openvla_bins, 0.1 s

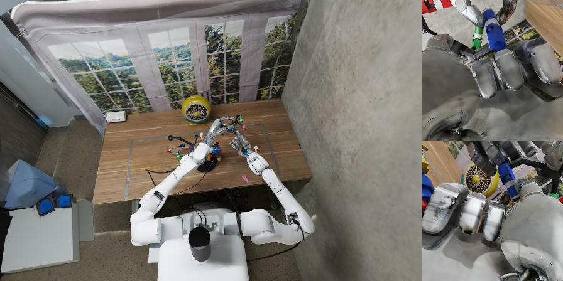R 137 -61 1306, -62 -78 12, 9 -22 -97, 13, tips -33 -154 235, -33 -176 236, -11 -149 138, 8 -150 135, 27 -154 126. L 136 -105 1271, 99 -15 4, -12 -61 78, 26, tips -53 149 232, -52 184 232, -27 152 133, -6 155 129, 17 164 122. Camera 1406, -1 -55 -84

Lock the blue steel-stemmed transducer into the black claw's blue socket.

128 128 128 128 128 128 0 128 128 128 128 128 128 128 128 128 128 128 128 128 128 128 128 128 128 128 128 128 0 128 128 128 128 128 128 128 128 128 128 128 128 128 128 128
